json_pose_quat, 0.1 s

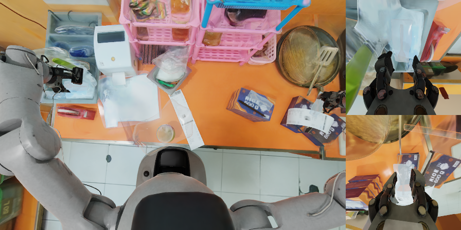R 458 -670 172, 23 -12 -97, -48 -88 -1, 34. L 482 516 158, 1 -1 -100, -100 -3 0, 50. Camera 285 13 931, 10 0 -100, 4 -100 0
{"right": {"position": [0.458, -0.670, 0.172], "rotation": [0.028, 0.960, -0.246, 0.128], "gripper": 0.034}, "left": {"position": [0.482, 0.516, 0.158], "rotation": [0.000, 0.718, -0.696, 0.004], "gripper": 0.050}}

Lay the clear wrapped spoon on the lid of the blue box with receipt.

{"right": {"position": [0.458, -0.685, 0.141], "rotation": [0.033, 0.961, -0.246, 0.125], "gripper": 0.028}, "left": {"position": [0.482, 0.518, 0.157], "rotation": [-0.001, 0.717, -0.697, 0.000]}}
